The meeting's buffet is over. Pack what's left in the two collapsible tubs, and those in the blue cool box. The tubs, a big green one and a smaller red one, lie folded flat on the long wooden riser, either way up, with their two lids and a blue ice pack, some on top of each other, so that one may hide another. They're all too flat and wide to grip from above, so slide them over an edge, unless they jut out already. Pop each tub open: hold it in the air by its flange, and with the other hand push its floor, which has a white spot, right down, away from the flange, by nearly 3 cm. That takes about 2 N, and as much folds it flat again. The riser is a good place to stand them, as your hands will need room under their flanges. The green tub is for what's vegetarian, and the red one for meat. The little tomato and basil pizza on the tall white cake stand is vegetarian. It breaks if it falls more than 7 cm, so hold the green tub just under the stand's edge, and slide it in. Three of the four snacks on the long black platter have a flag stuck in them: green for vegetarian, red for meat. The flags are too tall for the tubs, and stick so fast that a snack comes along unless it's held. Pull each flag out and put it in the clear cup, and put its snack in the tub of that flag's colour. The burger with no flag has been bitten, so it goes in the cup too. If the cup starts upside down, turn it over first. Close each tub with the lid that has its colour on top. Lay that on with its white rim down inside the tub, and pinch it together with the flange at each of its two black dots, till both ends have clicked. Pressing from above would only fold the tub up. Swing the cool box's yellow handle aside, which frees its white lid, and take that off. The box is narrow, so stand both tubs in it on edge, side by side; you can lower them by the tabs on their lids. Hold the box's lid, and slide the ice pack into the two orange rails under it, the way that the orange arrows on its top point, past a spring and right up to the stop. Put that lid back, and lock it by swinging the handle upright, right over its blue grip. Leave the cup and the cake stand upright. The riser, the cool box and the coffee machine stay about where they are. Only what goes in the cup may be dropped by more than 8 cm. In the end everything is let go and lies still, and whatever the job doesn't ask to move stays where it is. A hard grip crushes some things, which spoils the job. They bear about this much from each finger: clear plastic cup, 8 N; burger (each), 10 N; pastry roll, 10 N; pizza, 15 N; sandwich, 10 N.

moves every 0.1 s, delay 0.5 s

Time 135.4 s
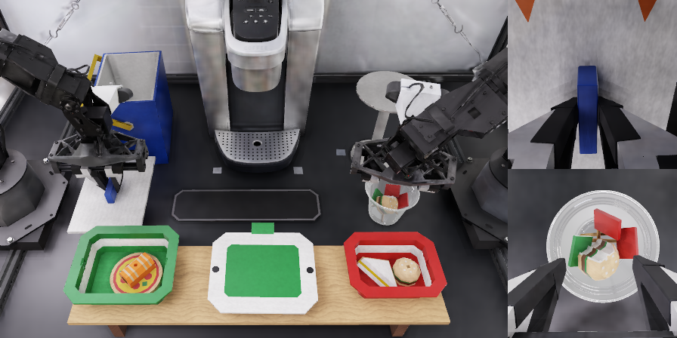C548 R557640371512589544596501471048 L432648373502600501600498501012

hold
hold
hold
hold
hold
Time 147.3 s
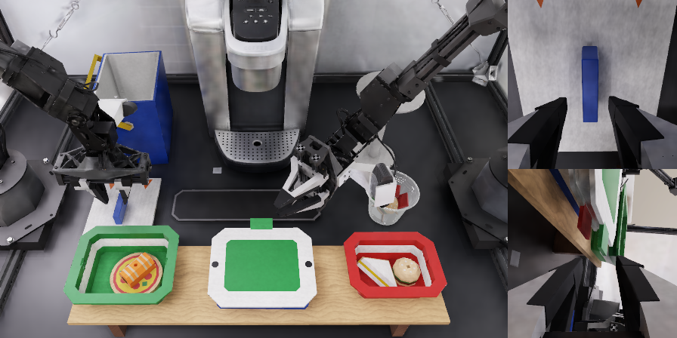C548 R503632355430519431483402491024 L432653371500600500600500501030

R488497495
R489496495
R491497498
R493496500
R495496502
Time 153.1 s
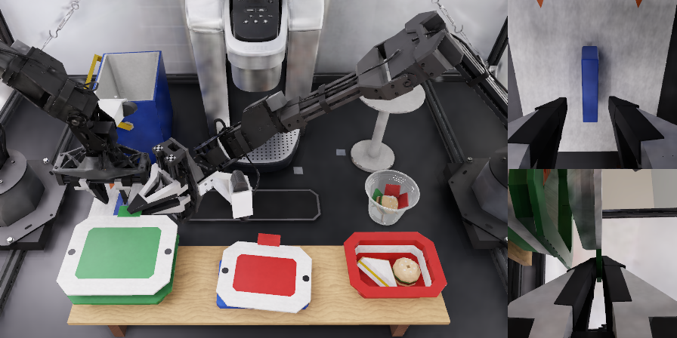C548 R448625349430499428497400505003 L432653371500600500600500501030

R500509500
R500508500
R500508500
R500506500
R500503500
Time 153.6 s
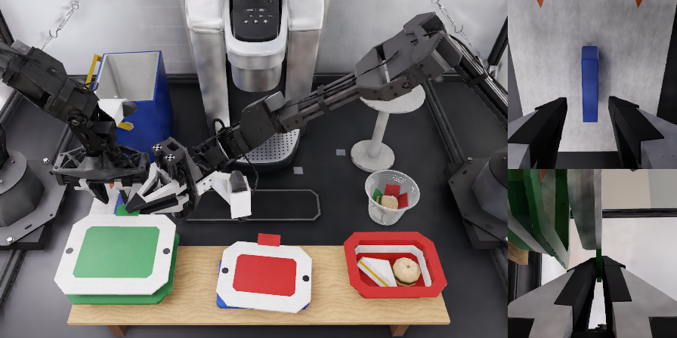C548 R448625349430498428499400504003 L432653371500600500600500501030

R500502500
hold
hold
hold
R500502501501500499497
R501503501
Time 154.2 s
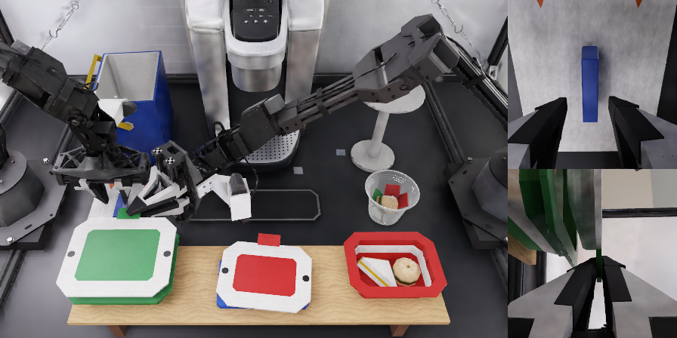C548 R448627349430498428498400505003 L432653371500600500600500501030

R501503501
hold
R501503500
R500505501
R500505500
R501506500
R501504500
hold
R500502501
R501502501
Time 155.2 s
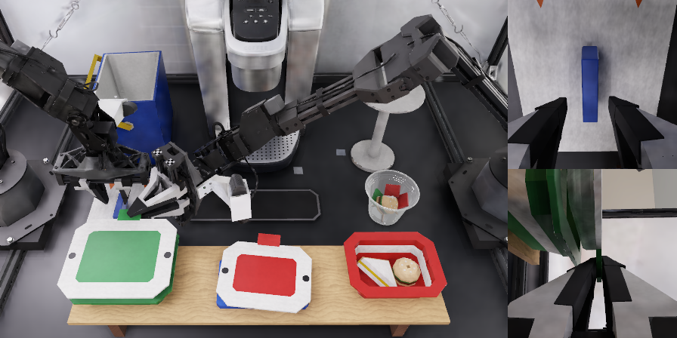C548 R448627349430499428497400504003 L432653371500600500600500501030

hold
hold
hold
R500501500500500500527 L500499500500500499494
R500501500500500500527 L500500500500500500494
R500501500500500500520
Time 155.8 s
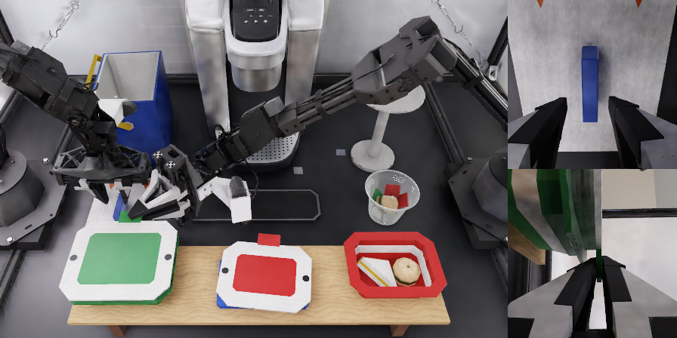C548 R448629349430499428497400504003 L432653371500600500600500501030

hold
hold
hold
hold
R505500506
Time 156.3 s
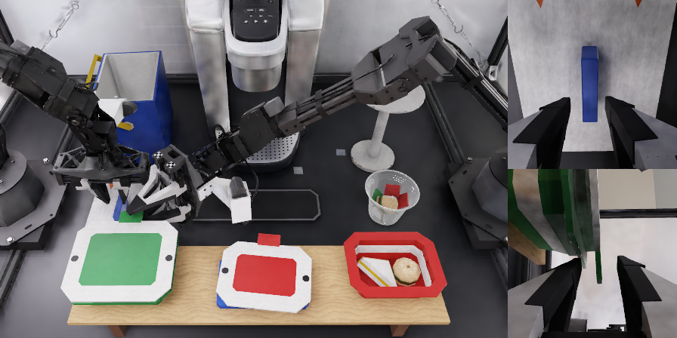C548 R448629349430499428497400504027 L432653371500600500600500501025

R510501511
R515494514504500503500
R517484514508501506500
R521469507515499513500
R525462499521498518500
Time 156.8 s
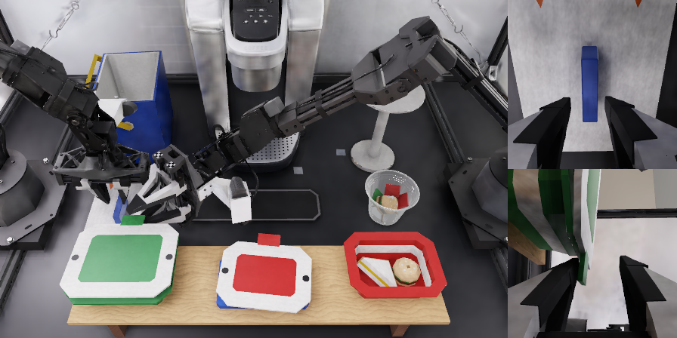C548 R448629349430499428497400504029 L432653371500600500600500501025

R534457491530495524500
R541456485536494528500
R548457477539490531500
R553460471541487531500
R558468465542484532500 L507497498
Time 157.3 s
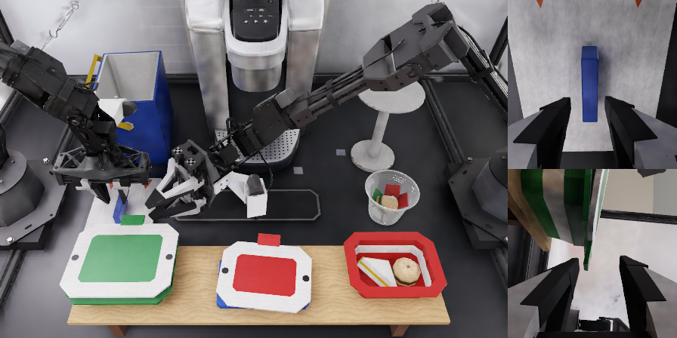C548 R455628352431503428505401491029 L432653371500600500600500501025

R560473466542483532500 L514494495499500500500
R563481470542481533500 L532486488497500499500
R565484474542480534500 L546480482495499499500
R566490479541479536500 L559475474493500499500
R566495482541478536500 L566471469491501500500
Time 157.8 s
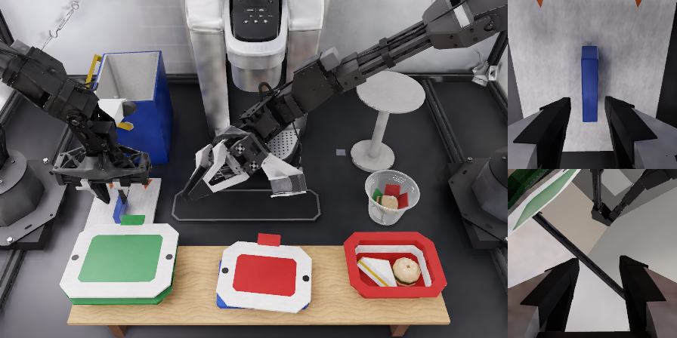C548 R475611344436514424550433445029 L432653371500600500600500501025

R566500488540477536500 L569470464490502500500
R565504491540476536500 L568469461489502499500
R563510495539475537500 L567469456489504499500
R562514498539474537500 L565469454488505499500
R559518503539474537500 L560473447488506499500
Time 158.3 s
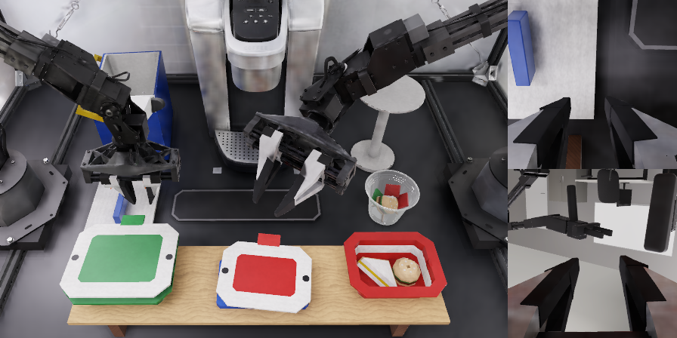C548 R501604332445530422582501443029 L446648367501600495600500503025

R557520506539473537500 L557476441487507498500
R552524510539473537500 L546486431488507498500
R549526512538472537500 L537494425489506498500
R544527513538471536500 L525500427491505499500
R540527513538470535500 L516502432492504499500
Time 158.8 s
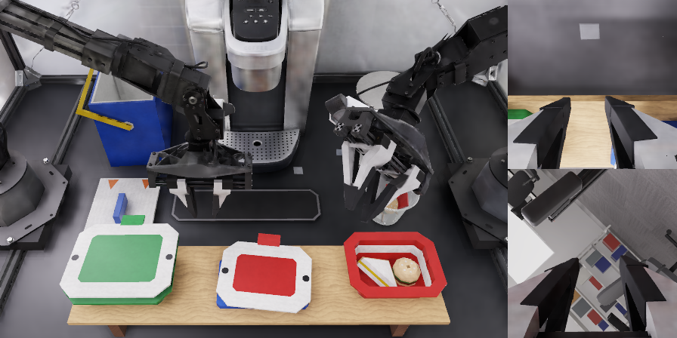C548 R530605329451545426571570495029 L476637351499598479600501500025

R533520511536467534500 L508500450495503499500
R528515509536464532500 L504497465497501498500
R522508506533463527500 L503492481498500497500
R519503504531463523500 L503489491498500497500
R514501504526468518500 L503487495498499497500
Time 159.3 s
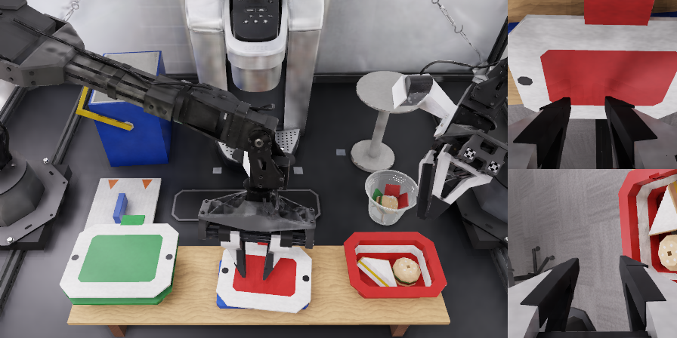C548 R554614334449555434510580559029 L495636324496593465600501491025

R509497504522473515500 L503487495
R504497503515482510500 L503487496
R501498502511487507500 L502488496
R497499501506493504500 L502488497
R495499501503497501500 L501489497
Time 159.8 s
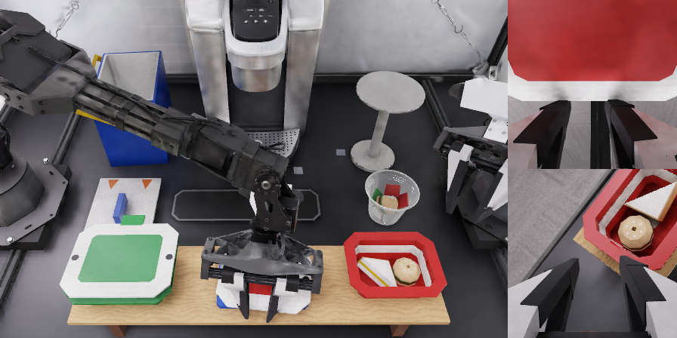C548 R566618339455564438436526573029 L496640311494592462599502488025

R495499500 L501491498
R494499500 L500492499
R493499500 L500495499
R494500500 L500497500
R495500500
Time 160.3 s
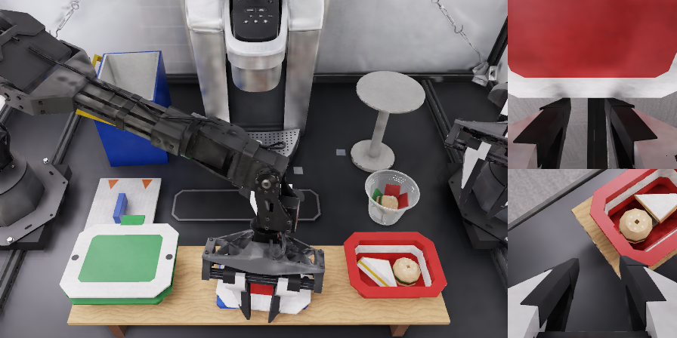C548 R569617340460569440419504558029 L497639311495592461599501489025

R496500501
hold
hold
hold
hold
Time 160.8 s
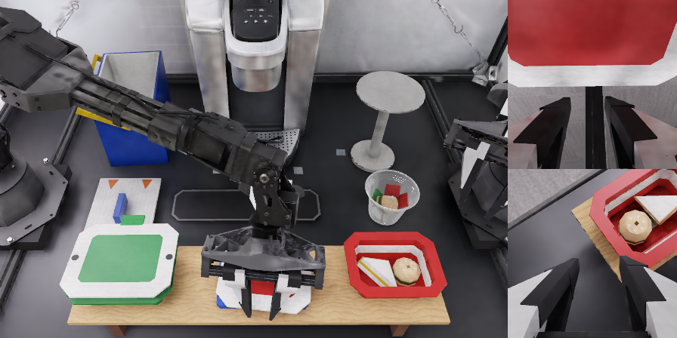C548 R568616340461570440419504558029 L497637310496592461599499489025

L500501496
L498502490
L498506489
L498511491
L500514496
L500517500
L499517501
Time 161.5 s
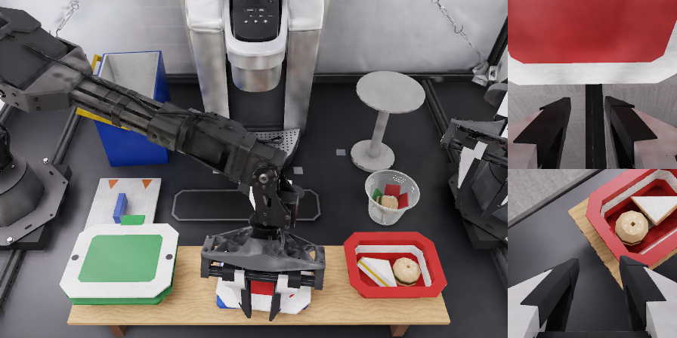C548 R568616340461570441419504558029 L497637310496592461599499489025

L498517502
L497517507501500503500
L498517512501500503500
L498515516501500503500
L500512521501500503500
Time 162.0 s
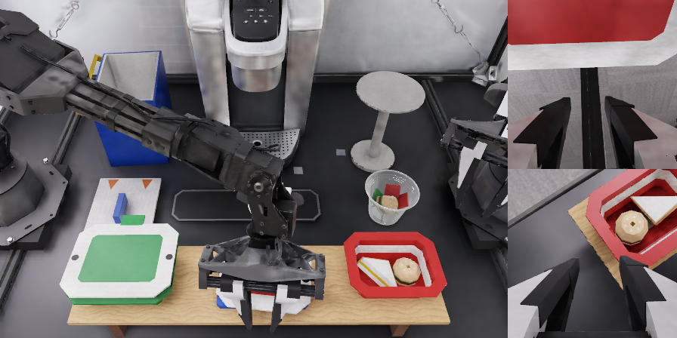C548 R568616340461570441419504558029 L497636306499591460599496489025

L501509523
L501508523
L500507521
L500505519
L499504514
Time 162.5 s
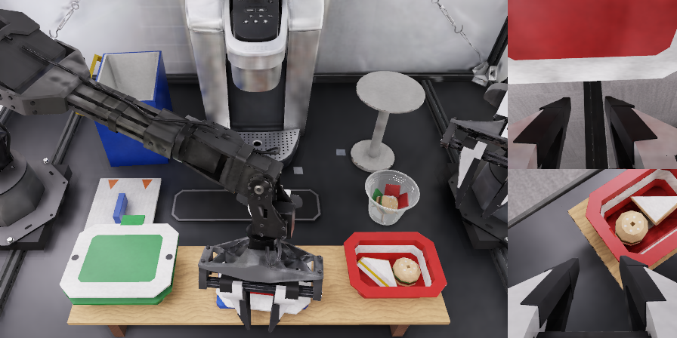C548 R568616340461570441419504558029 L497639308498591460599497489025

L498505510
L497497505
L497491502
L496488504498495505500
L496487505495491507500
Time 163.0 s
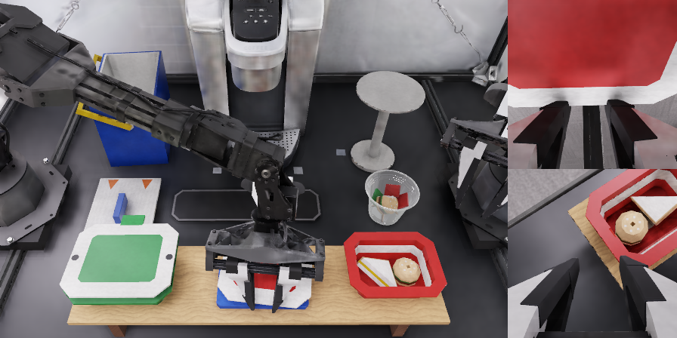C548 R568616340461570441419504558029 L498640315498592460599497489025

L494487511490484513500
L492488517487478518500
L490491522482472525500
L491490524479468529500
L492491525477465531500
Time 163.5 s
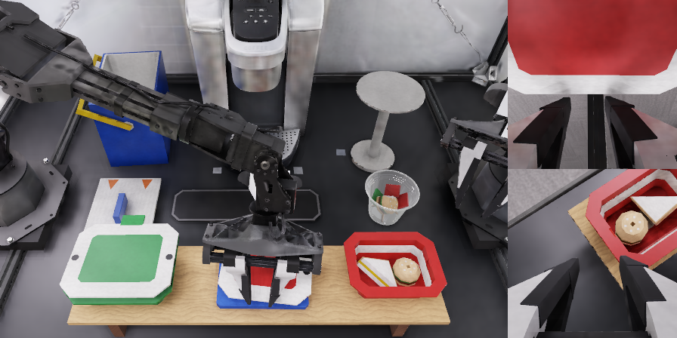C548 R568616340461570441419504558029 L497637315496591459600501491025

L494492525476464531500
L497495526475464531500
L499497527475464530500
L503499531475463529500
L506501534475463529500
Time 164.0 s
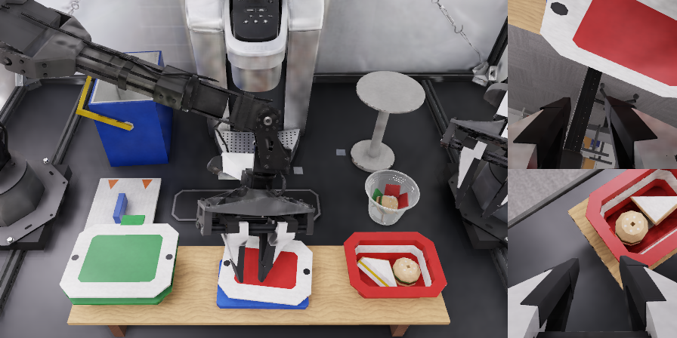C548 R568616340461570441419504558029 L494629321491576435591532525025

L507503539474463529500
L508505542474463528500
L507518540477467524500
L506531536479472520500
L502540527484480516500
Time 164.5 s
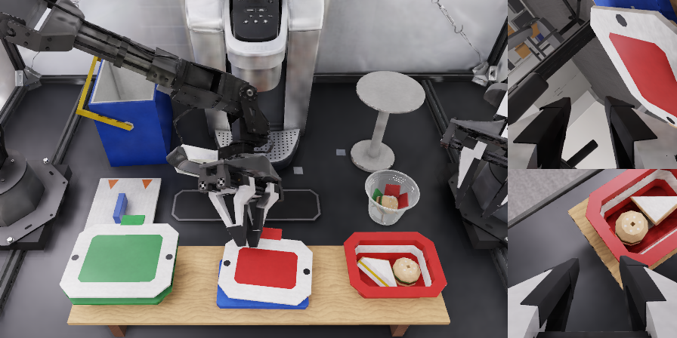C548 R568616340461570441419504558029 L494625331507547412548576544025

L500544521488485513500
L497535508493491510500
L496526499495494508500
L495519496497497506500
L495517497497499505500
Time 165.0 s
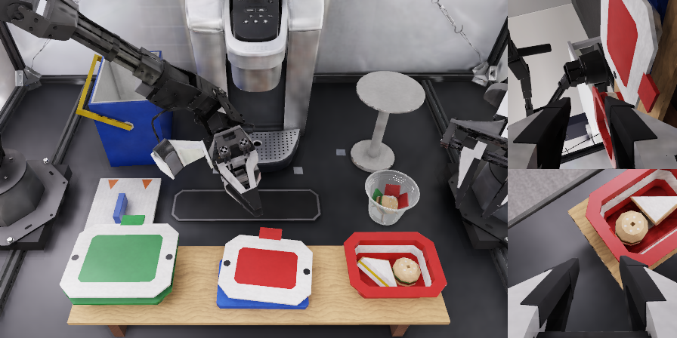C548 R568616340461570441419504558029 L499627347539524411503596528025

L494516498497500505500
L494515499498500505500
L495514499498499505500
L495513499498500504500
L496511499498500504500
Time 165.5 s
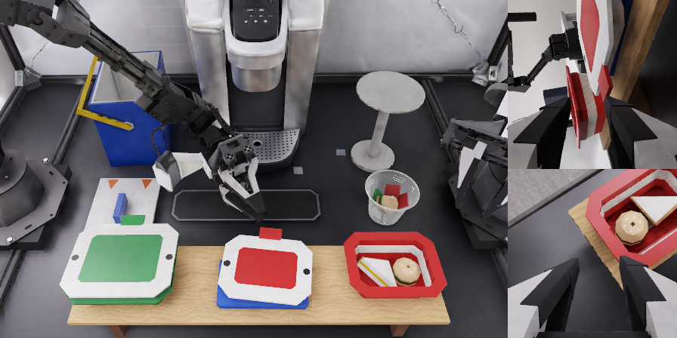C548 R568616340461570441419504558029 L500634350547521415494598521025

L497507500
L498504500
hold
hold
hold
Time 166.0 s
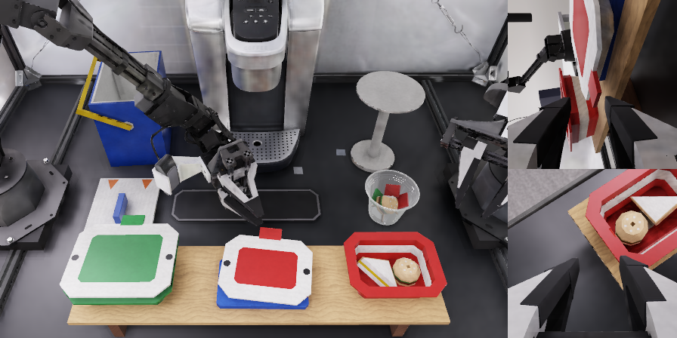C548 R568616340461570441419504558029 L499636349547522414492598520025

hold
L505501497
L510503493500500501500
L512502490
L513500488501501500500
L512498489
L511497490
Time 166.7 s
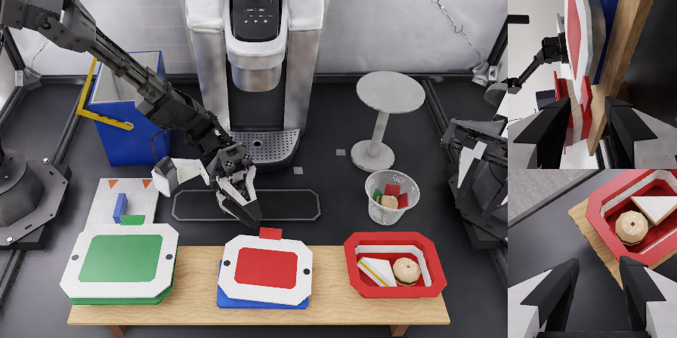C548 R568616340461570441419504558029 L498638349546521414490598519025

L508496494
L506497498
L505496500
L505497501
L505497501
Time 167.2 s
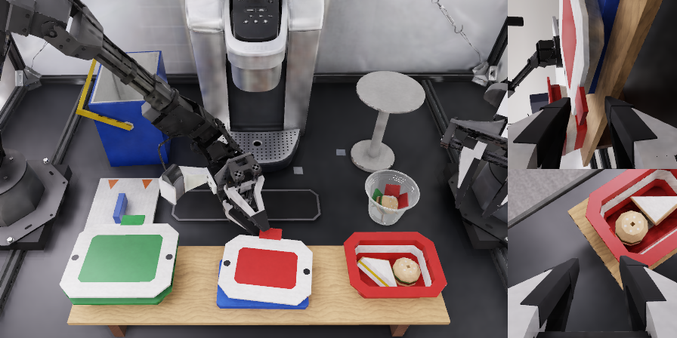C548 R568616340461570441419504558029 L501639345545523414488597519025

L504496501
L503497501
L502498500
L501498500
hold
hold
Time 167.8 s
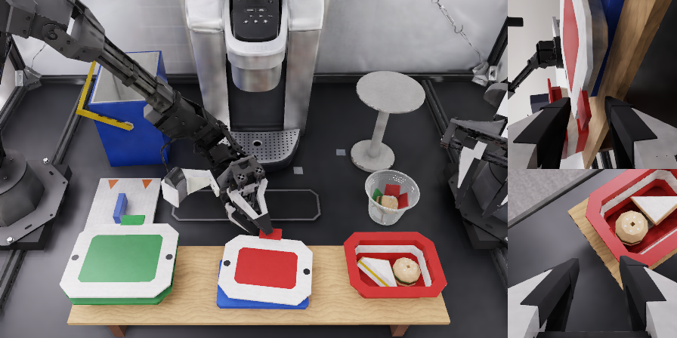C548 R568616340461570441419504558029 L502639344545523414488597519025

hold
R502501498504498500512 L500499500500500500476
R502502497507495500512 L500499500500500500476
R504502493514488502507 L500499500500500500488
R504504492520484503500 L500500500500500500495
R510516495526476503500 L499494500501500500495
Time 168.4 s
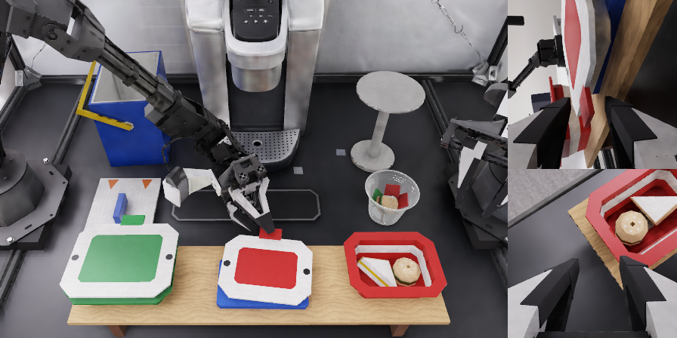C548 R568616340461570441419504558029 L503639344545523414489597520025

R515528500530470501500 L500487500501500500495
R518535508532466500500 L502472499500499500496
R519536512533463499500 L505462500
R517533516533462499500 L521455497497497497500
R516531519534461499500 L536453495495495495500
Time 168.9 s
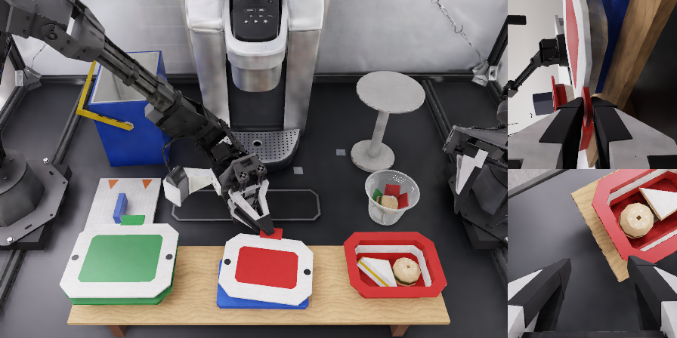C548 R569618339467580450412493546041 L503638344546522414489598519005

R512526521533460500500 L549463494493495494500
R509523522533460500500 L557473495493495494498
R504518522533460501500 L562494500493495495498
R502515523534460501500 L563507502493496495498
R498510522534459502500 L559515503493497496498
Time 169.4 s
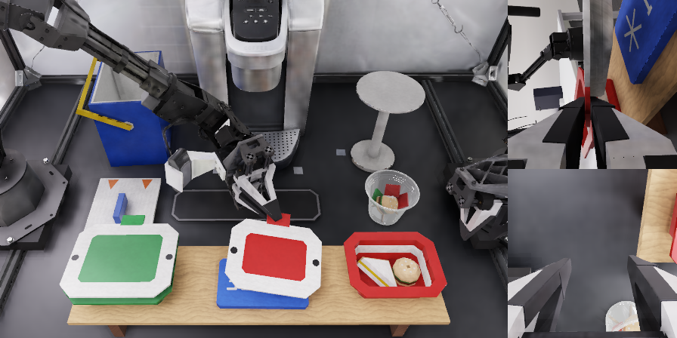C548 R575631341485596478401484496041 L506628344547522414487597518003

R494506520534459503500 L554517502494497495498
R490502515534459504500 L539513501495498496498
R488499511534460504500 L527508501496499496498
R486495505534460505500 L514501500497499497498
R485492501534460507500 L507496500
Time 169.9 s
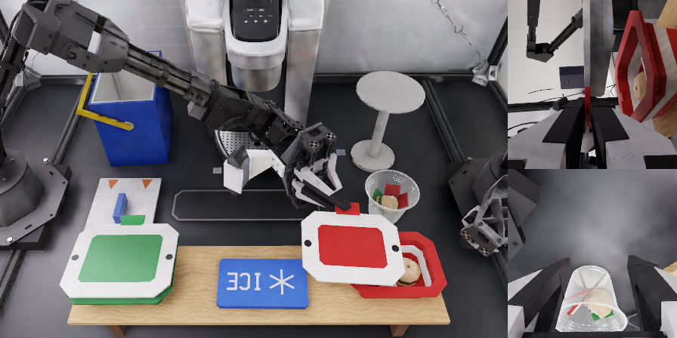C548 R577639346486597518423500436041 L530620342554511416493599508003

R485489494533460508500 L503495500
R484487489533461509500 L502494500
R487485483533462511500 L502495500
R489484478532462512500 L502495501
R490484475532463514500 L501496499
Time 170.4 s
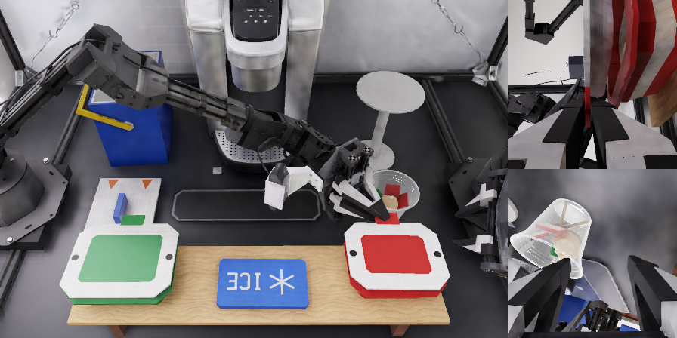C548 R573641348457577547475541412041 L545628344557504418497600502003

R490484476531465516500 L501498500
R488485480531467519500
R485486484530469521500
R487490487527472520500
R490493488524474517500
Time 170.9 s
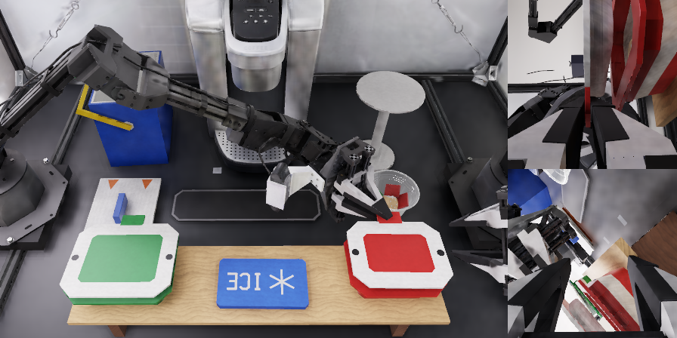C548 R569637339422547542512577437041 L546627344557502418498600501003

R494495491517480512500
R497495494512485509500
R499495499507491505500
R500495501504495503500
R500495503502497503500
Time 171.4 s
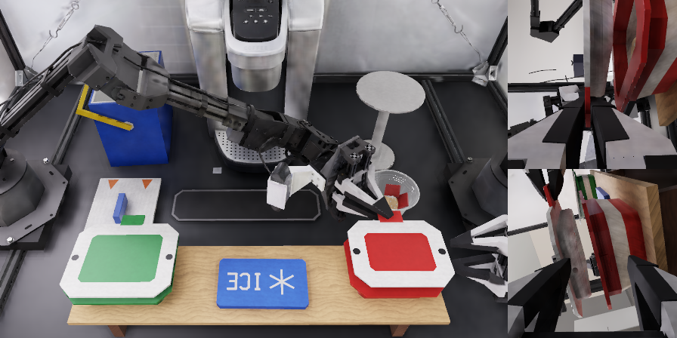C548 R565635330402511514508597478041 L546627344557502418498600501003

R500495504502497502500
R500495504502498502500
R500495504502498502500
R501495502
R501496501
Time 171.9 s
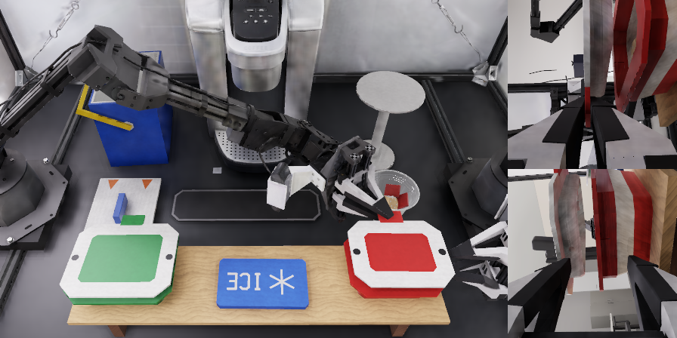C548 R564635327400502500502600490041 L546627343557502418498600501003

R500498500
hold
hold
hold
R499498500501501500500 L499502500
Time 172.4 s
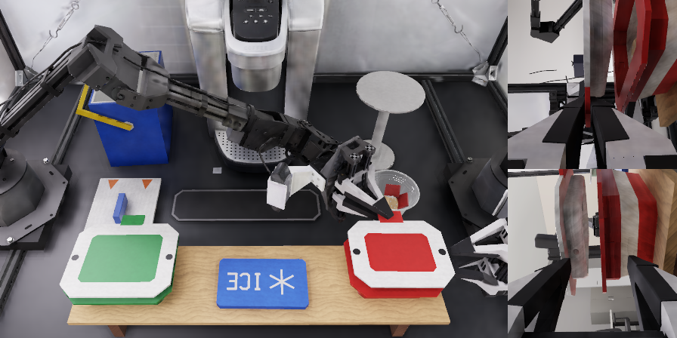C548 R564635328400501499501600492041 L546626343557502418498600501003

R498496498502501500500 L499504500
R498494497 L499506500
R497493497501501500500 L499507500
R498496497 L499506500
R498498497 L499504500
R499499497 L499502500
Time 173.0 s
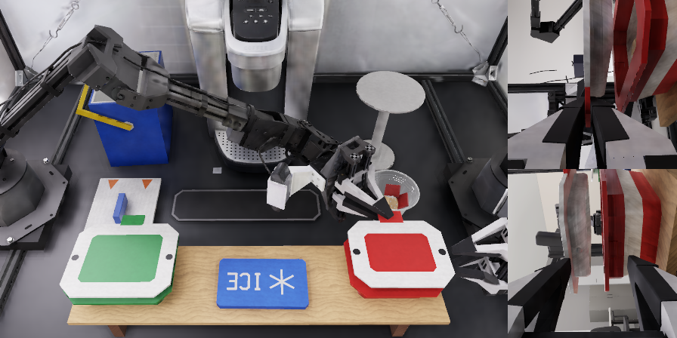C548 R564634328400501498501600494041 L546627343557502418499600501003

R499499498
R499499497 L499503501
R499499497
hold
L500502500
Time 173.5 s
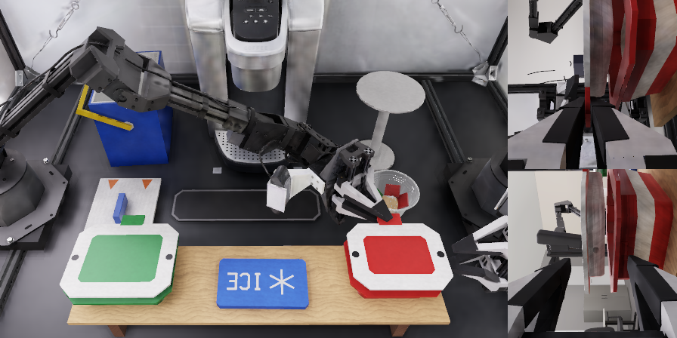C548 R564632328400501498501600497041 L546628343557502418499600502003

hold
hold
hold
hold
L500502500499500500498
L499503500
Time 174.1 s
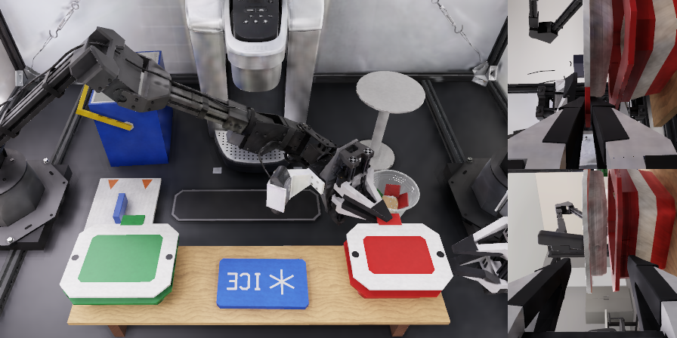C548 R564632327400501499501600495041 L546628343557502418499600501003

R497501500 L499502500
R494501500
R491501500 L500502500
R489501499 L500503500
R490501499 L500504500
R491501499 L500504501
R495502499 L500503500
R497502499
R498501500
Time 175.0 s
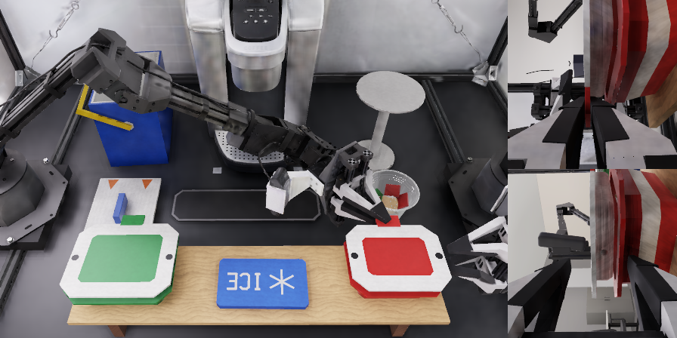C548 R562632327400500499500600495041 L546629343557501418498600500003

L501501502
R499501501 L501500502
R499502501
hold
hold
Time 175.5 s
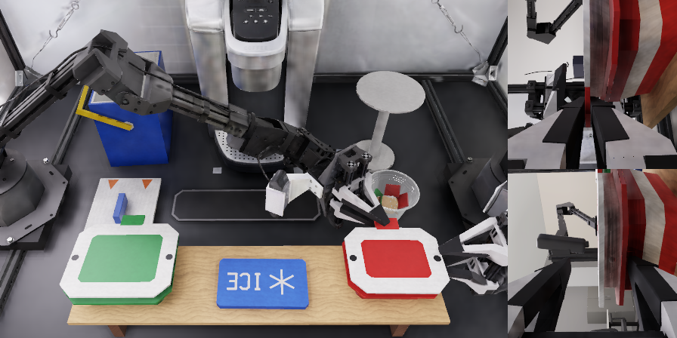C548 R559632327400500498500600495041 L546630343557501418499600500003

hold
hold
R499501501500501499460
R498501501500500499460
R498500501500500500472
R498499502500501501489
